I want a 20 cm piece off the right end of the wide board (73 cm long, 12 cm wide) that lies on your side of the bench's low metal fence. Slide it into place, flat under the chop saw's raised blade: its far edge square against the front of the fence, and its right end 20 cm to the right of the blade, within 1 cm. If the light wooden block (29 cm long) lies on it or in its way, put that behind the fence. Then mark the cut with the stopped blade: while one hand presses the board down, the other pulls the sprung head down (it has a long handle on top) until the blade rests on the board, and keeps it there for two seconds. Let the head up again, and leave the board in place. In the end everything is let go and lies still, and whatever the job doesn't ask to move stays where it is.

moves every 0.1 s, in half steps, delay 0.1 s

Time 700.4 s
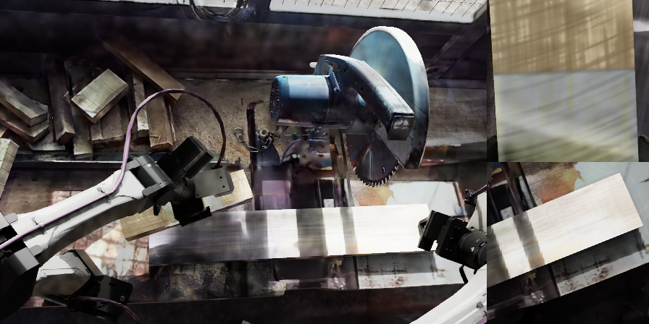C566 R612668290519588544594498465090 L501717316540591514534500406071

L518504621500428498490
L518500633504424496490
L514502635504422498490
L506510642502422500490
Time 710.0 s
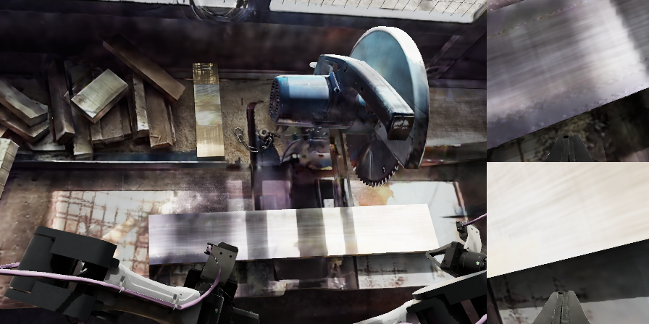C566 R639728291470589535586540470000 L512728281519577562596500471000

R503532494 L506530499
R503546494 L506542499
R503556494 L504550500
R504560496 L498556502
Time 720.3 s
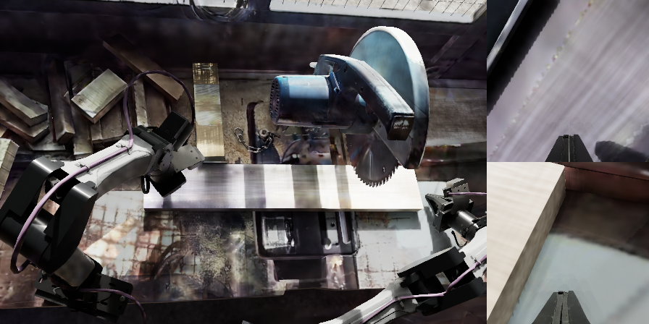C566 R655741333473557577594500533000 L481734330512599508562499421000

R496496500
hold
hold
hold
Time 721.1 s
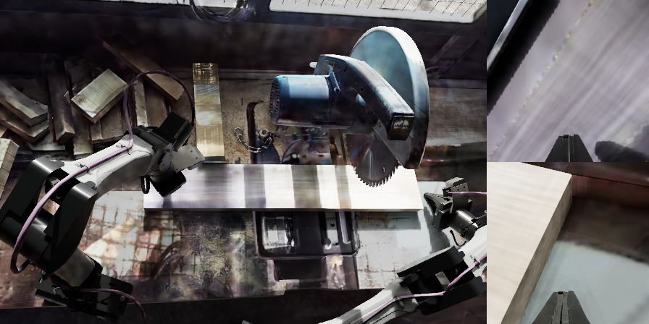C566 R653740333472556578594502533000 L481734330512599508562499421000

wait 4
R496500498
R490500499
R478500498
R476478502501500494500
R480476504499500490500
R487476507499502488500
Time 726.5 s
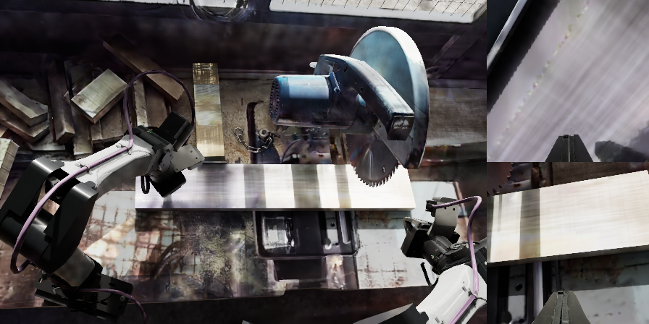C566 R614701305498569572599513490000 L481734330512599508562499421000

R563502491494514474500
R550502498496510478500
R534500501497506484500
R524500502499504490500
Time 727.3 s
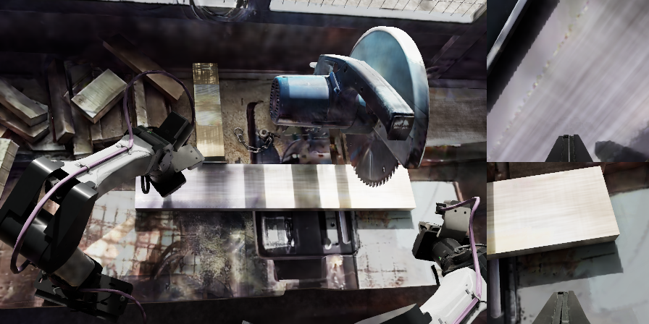C566 R623702303512571570599500483000 L481734330512599508562499421000

R496498502
R496498502
R496498502
R496498502
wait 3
R490482497504498500500
R483466493508498499500
R461426485516498499500
R442386477526498496500
R425356470534498495500
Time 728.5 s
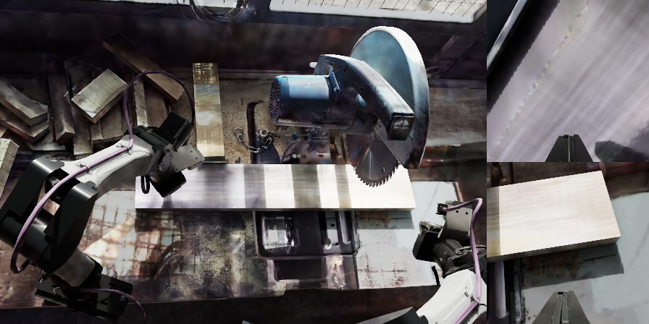C566 R621697302513568572598500483000 L481734330512599508562499421000

R413350467536496497500
R405362474534494503514
R402366482533492507510
R399362497533488507530
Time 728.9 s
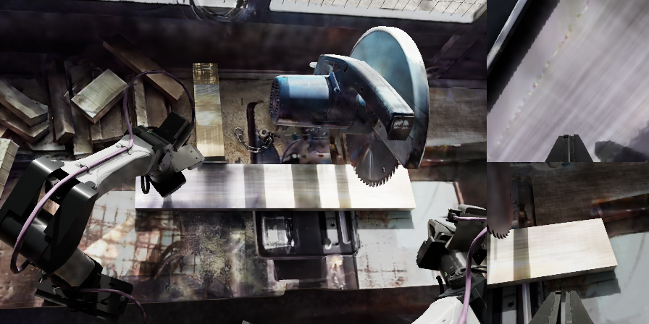C566 R610674298517554583598497482007 L481734330512599508562499421000

R394360503533486507521
R390362507533484507535
R386364510533482507523
R389370516531482507530
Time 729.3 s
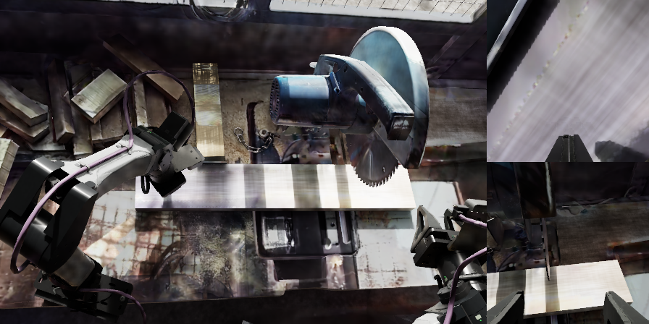C566 R597651298513539591599498487048 L481734330512599508562499421000

R393374519529484508518
R403390535525484508513
R414398546525488506500
R438418548520496502500
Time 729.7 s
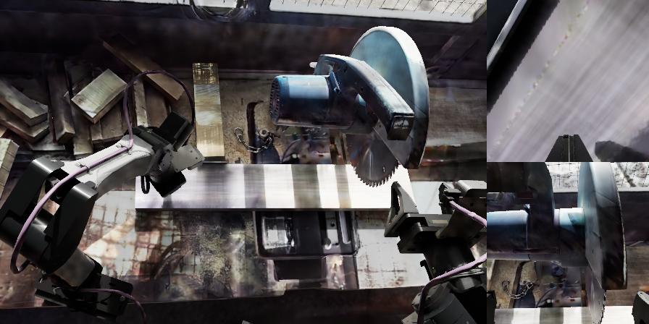C566 R579633302500526596600502499073 L481734330512599508562499421000

R460430544518504500500
R488446527514510499500
R503458516512512497500
R515470507510512495500
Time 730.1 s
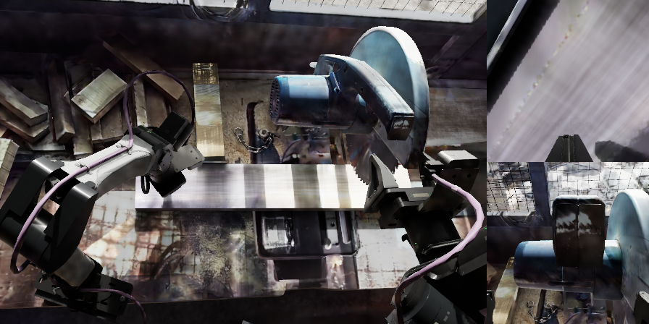C566 R569625309494521598600505505074 L481734330512599508562499421000

R510478503507510493500
R508480501507506493500
R506482499505506494500
R504482500505504494500
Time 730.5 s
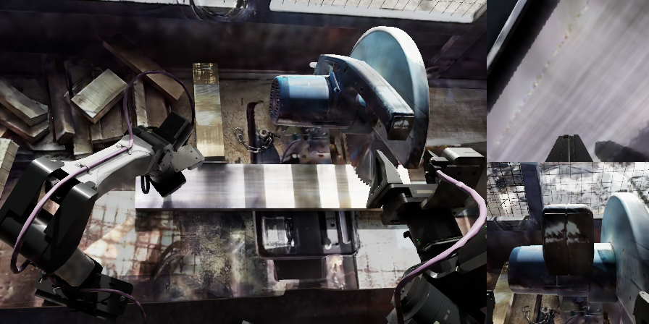C566 R570624310497520598600506502074 L481734330512599508562499421000

R504480500507504493500
R502482500505504494500
R502488500506502495500
R500492498
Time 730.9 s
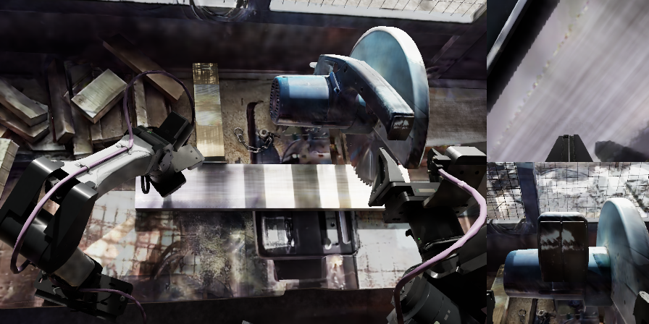C566 R571623310499519598600504501074 L481734330512599508562499421000

R500496498
hold
hold
R502506500
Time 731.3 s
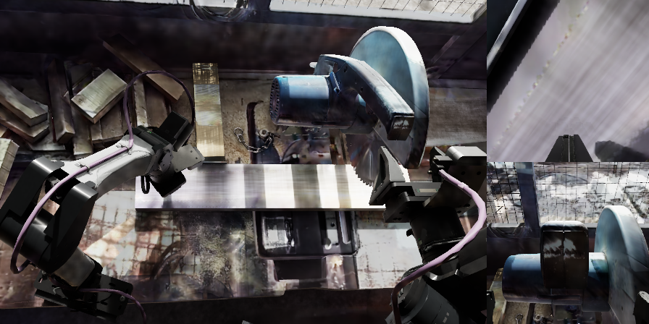C566 R571621310499516599600502501074 L481734330512599508562499421000

R502506500
R502506500
R500506500
R498506500
R498506500
R500506500
R500504500
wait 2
R499504508 L500504500
R498506518 L500508500
R499508540 L500516498
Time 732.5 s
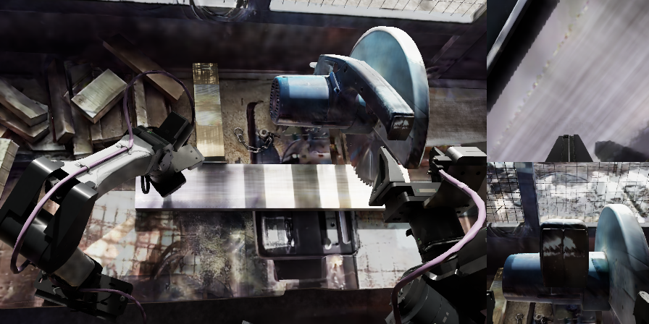C566 R571622310499517599600503501074 L481734330512599508562499421000

R499510560 L500524498
R504508574 L502530502
R513512581500508498500 L502534504
R516506571502510498500 L504534504
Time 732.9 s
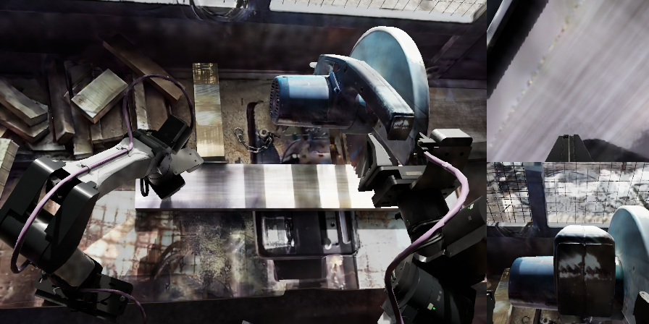C566 R568624318495518598600503505074 L480736329512599508562499421000

R515500557504510496500 L502532502
R513486531508508495460 L502524502
R509482515508506495460 L502522502
R509486509506506495460 L502522502
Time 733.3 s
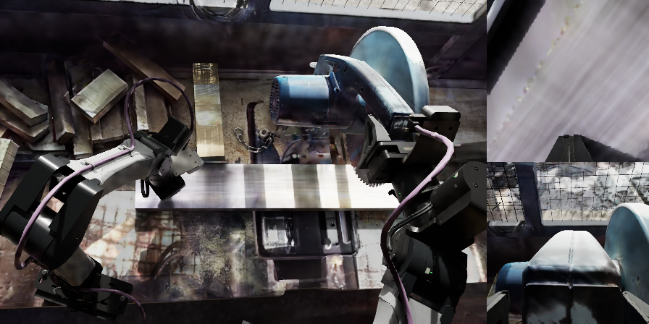C566 R569627326498520598600504502048 L481738329512599508562499421000

R501486508506502497462 L502520502
R501486508506500497463 L502520502
R501486508506500497463 L502520502
R500492500508500497490 L502520502
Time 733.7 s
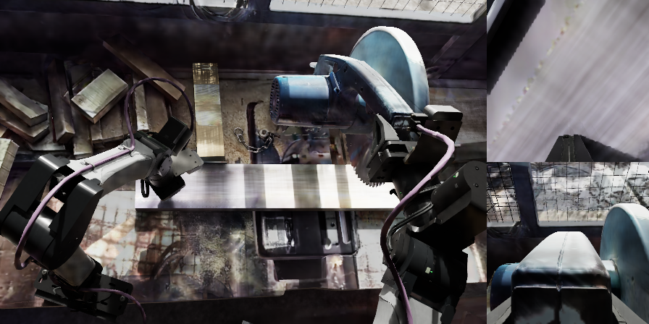C566 R570627326499520598600503501038 L481738329512599508562499421000

R501498492510500497490 L502522502
R502512472516500499490 L502520504
R502526456518500498490 L502520502
R500544436518498500490 L502522502
R501554424516498503490 L502520504
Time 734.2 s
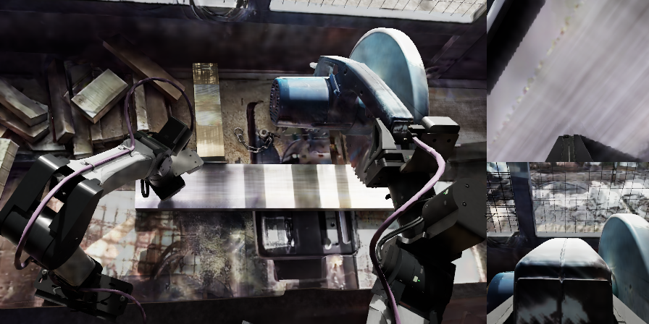C566 R570628323499511599600502500038 L481738329512599508562499421000

R501560422516498503490 L502522502
R501560424516498503490 L502520502
R500562426516498503490 L502520502
R500564428516498503490 L502522502
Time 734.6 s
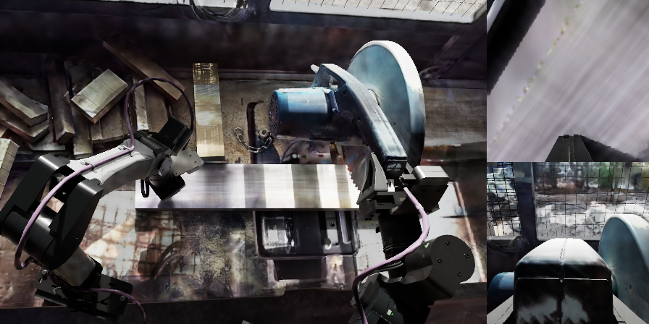C566 R570637313499499600600502501038 L481738329512599508562499421000

R500562434516498503490 L502520504
R501560438516498503490 L502522502
R499552446514498503490 L502520502
R500546452514498503490 L502520502
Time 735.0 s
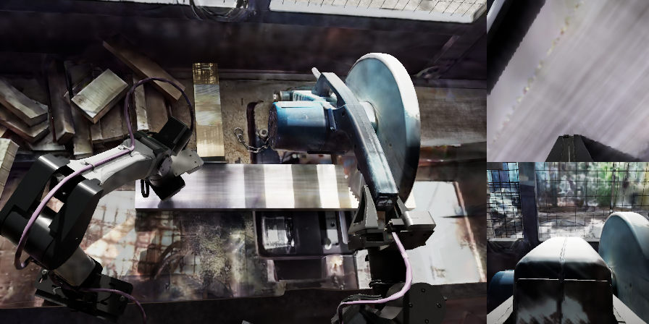C566 R571649302499487599600503501038 L481738329512599508562499421000

R499536460512498503490 L502520504
R499528466510498503490 L502520502
R497518470510498501490 L502520502
R498516472508498501490 L502520502
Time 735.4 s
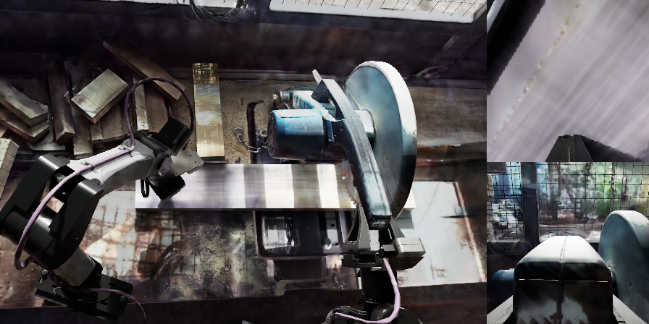C566 R571654298499481598600503501038 L481738329512599508562499421000

R498512476508498501490 L502522502
R498508478506498501490 L502520502
R498506480506498501490 L502520504
R498504482 L502520502
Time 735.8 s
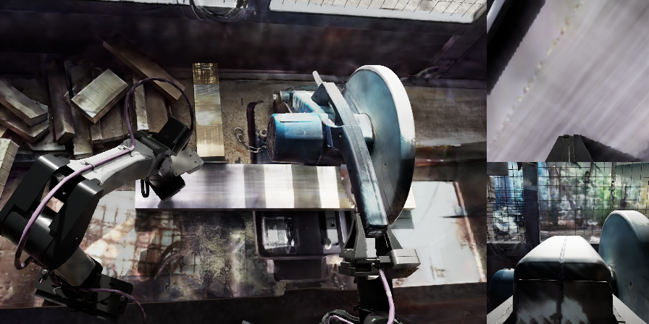C566 R571658295499478598600503501038 L481738329512599508562499421000

R500500500500500500490 L500500500
R500500500
R502492504
R502494504
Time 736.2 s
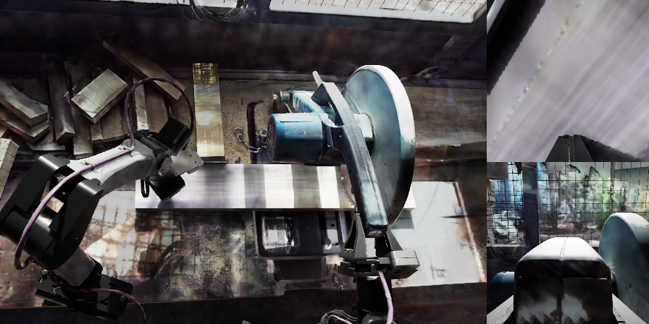C566 R571658295500476597600503501038 L481738329512599508562499421000

R500494504
R500496502
R502496502
R502504496500500500490 L500516500
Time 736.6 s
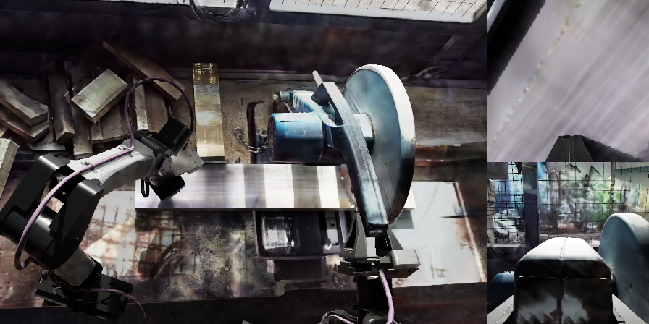C566 R571657296499476597600503501038 L481738329512599508562499421000

R501512490502500500490 L500530500
R501512492 L500530500
R501512492 L500528500
R501508494 L500528500
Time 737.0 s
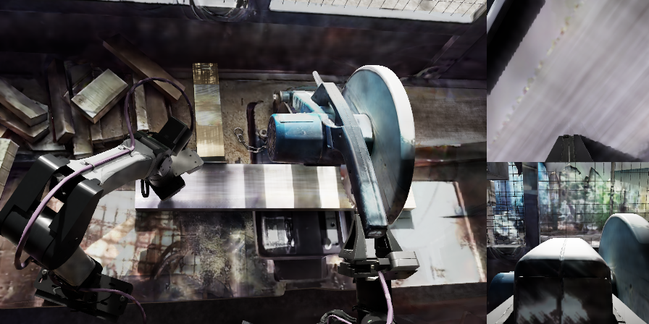C566 R571658295499476597600503501038 L481738329512599508562499421000

R502506496 L500528500
R502506496 L500528500
R502506496 L500528500
R502506496 L500528500
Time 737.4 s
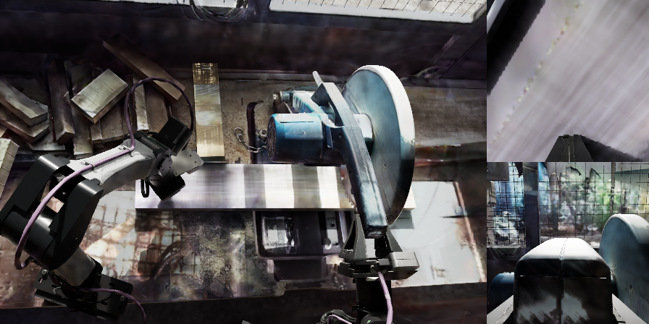C566 R571658295499475597600503502038 L481738329512599508562499421000

R502506496 L500528500
R502506496 L500528500
R502506496 L500528500
R502506496 L500528500
R502506496 L500528500
R502506496 L500528500
R502506496 L500528500
R502506496 L500528500
R502508496 L500528500
R502506496 L500528500
R502506496 L500528500
R502506496 L500528500
R502506496 L500528500
R502508496 L500528500
R502508496 L500528500
R502506496 L500528500
R502506496 L500528500
R502506496 L500528500
R502506496 L500528500
R502506496 L500528500
R502506496 L500528500
R502506496 L500528500
R502506496 L500528500
R502508496 L500528500
R502506496 L500528500
R502506496 L500528500
R500480504492500501490 L500528500
R499454514484500501490 L500528500
R498436526480500500490 L500528500
R499432532480502500490 L500528500
R499430538480502502490 L500528500
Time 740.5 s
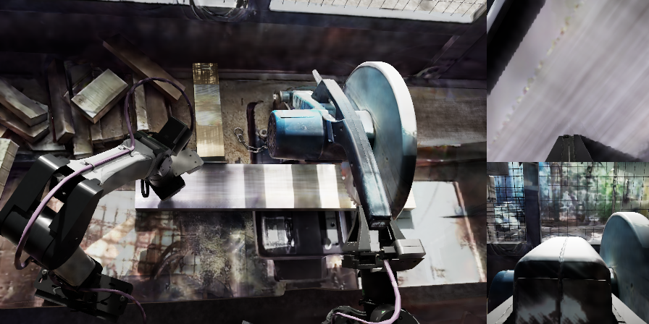C566 R571653299498482598600503502038 L481738329512599508562499421000

R498428542478502502490 L500528500
R500426546478504500490 L500528500
R500428548478504500490 L500528500
R498432548478504500490 L500528500
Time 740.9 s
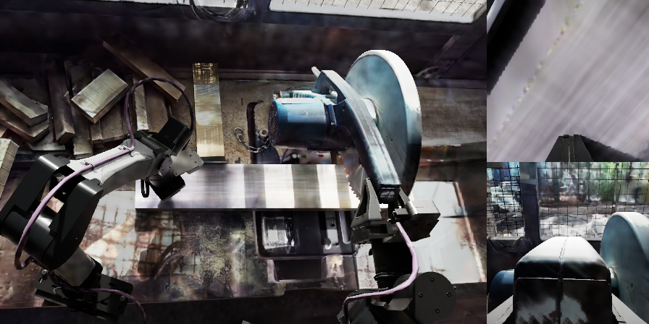C566 R571642308498494600600503502038 L481738329512599508562499421000

R498436548478504500490 L500528500
R500440548480504500490 L500528500
R502448548480504500490 L500528500
R502458542480502500490 L500528500
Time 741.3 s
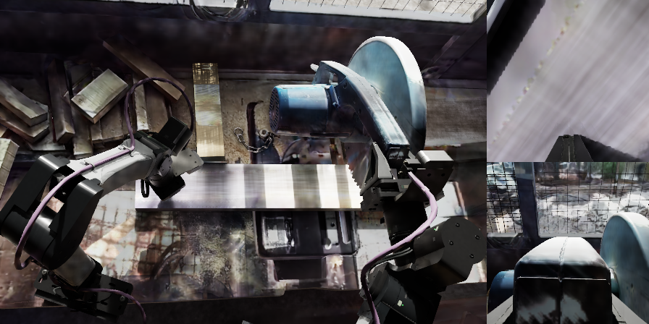C566 R570632318498506600600502502038 L481738329512599508562499421000

R499464536482502500490 L500528500
R500474526484502499490 L500528500
R500480518488502499490 L500528500
R501486510490502501490 L500528500
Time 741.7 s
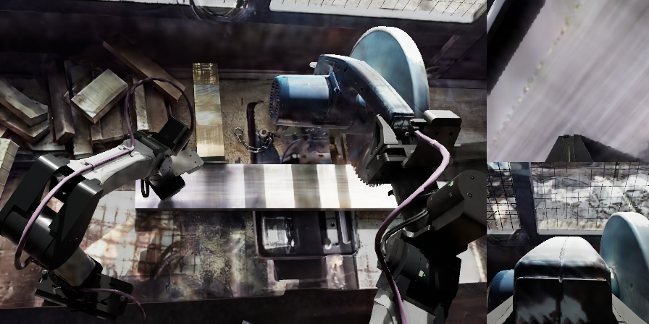C566 R570627326499516599600502501038 L481738329512599508562499421000

R503482514 L500528500
R503482514 L500528500
R503480512 L500528500
R501478512506500501538 L500528500
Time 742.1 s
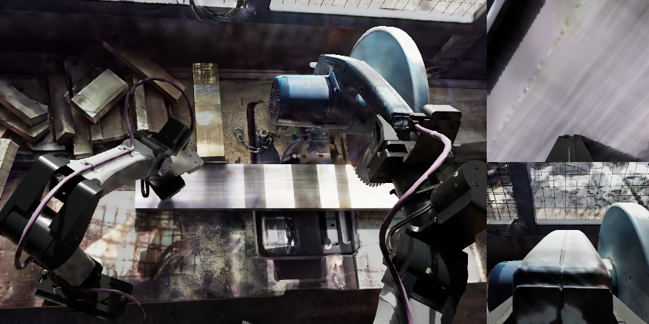C566 R570627326499521598600501500038 L481738329512599508562499421000

R501478512506500501538 L500528500
R503480510506500501533 L500528500
R502488500 L500528500
R500488496 L500528500
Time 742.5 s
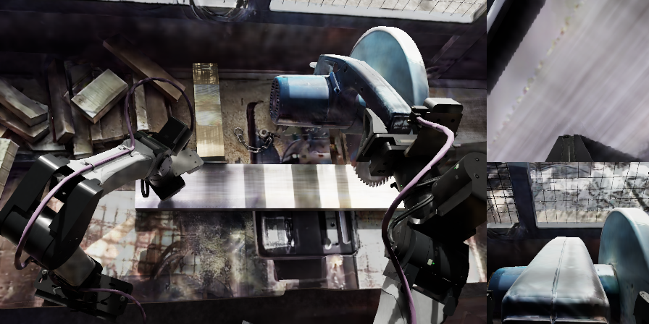C566 R570626328499520598600503501074 L481738329512599508562499421000

R500490496 L500528500
R500494496 L500528500
R501496484 L500518500
R502496472 L500508500
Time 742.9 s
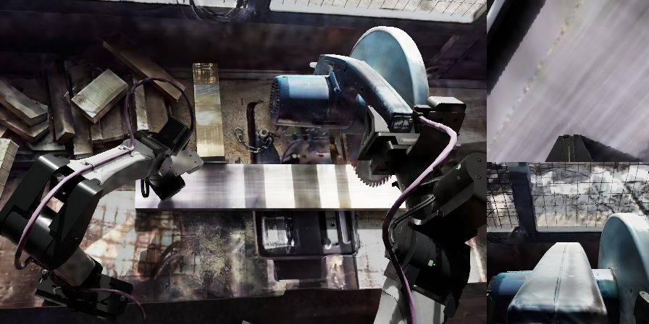C566 R570624328499519598600503501074 L481738329512599508562499421000

R501492442500500498508 L500482500502500498514
R501490416498498500508 L498456498502500498510
R496494402496496500510 L494424495505500494540
R489500399492492503506 L494392495509500487536
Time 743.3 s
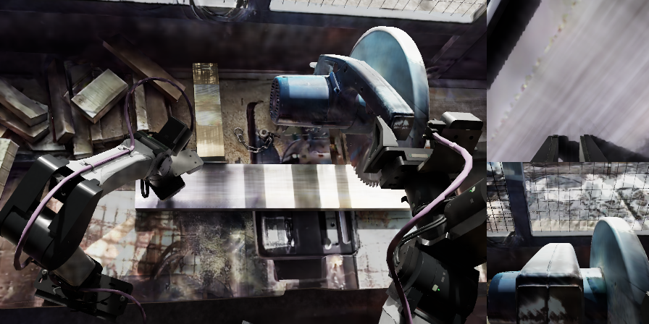C566 R572620319503515599600502497083 L480737328512599508562499421018

R483510423490490503506 L494382495513500485540
R483518445490488505500 L489390489511500485537
R482528473488486505500 L489426487505502488534
R485528489489488507500 L491452485499502492517
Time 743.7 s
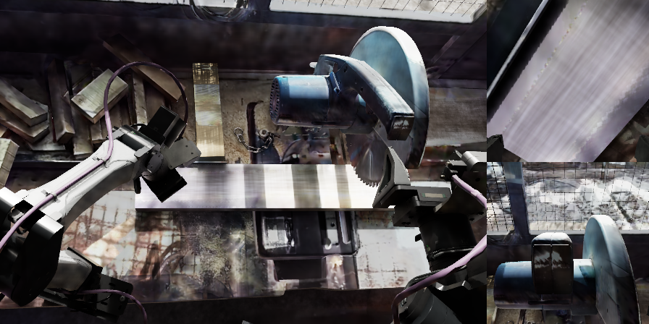C566 R573616306504514599600500496089 L480721328518597516562501422078

R488524497490490505500 L497472490497502494505
R490520499492492505500 L502478496499502494500
R494520499494494503500 L504480502501502494500
R496518498494496503500 L505480506503502494500
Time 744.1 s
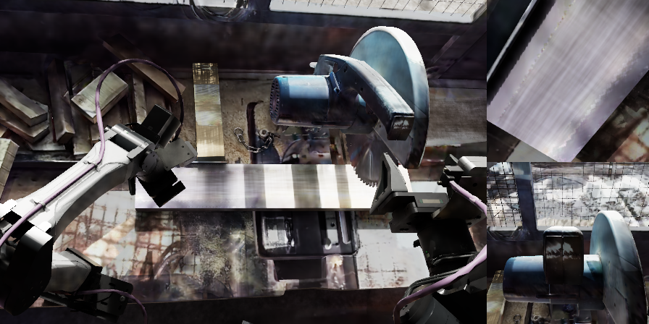C566 R571617305501515599600501499089 L478719326518598513562499422088

R498516500494496503500 L505480506505502494500
R500516502 L505478508505502492500
R500510502 L505482506503502494500
R500506502 L505486506
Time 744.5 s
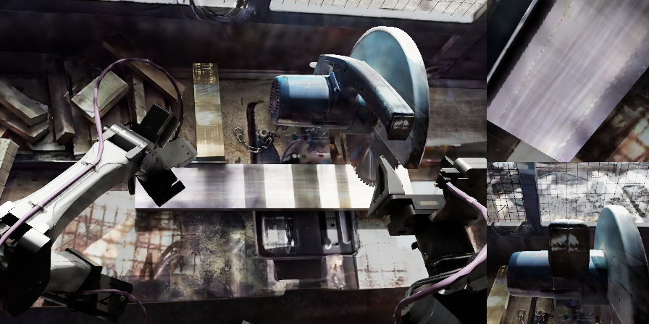C566 R570618305499517599600502501089 L478717326519597514562499421088

R502504502 L504494502
R502504502
hold
hold
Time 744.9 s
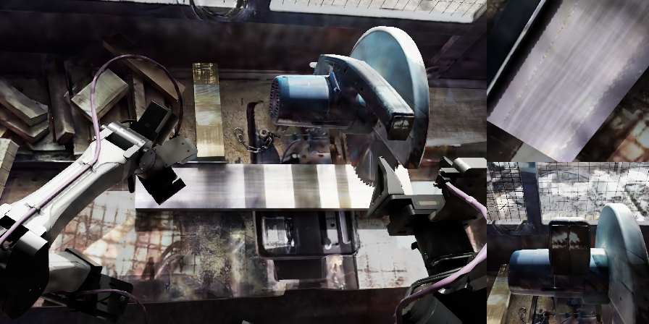C566 R570619305499518598600502501089 L479716327521597515561499421088

hold
hold
hold
hold
hold
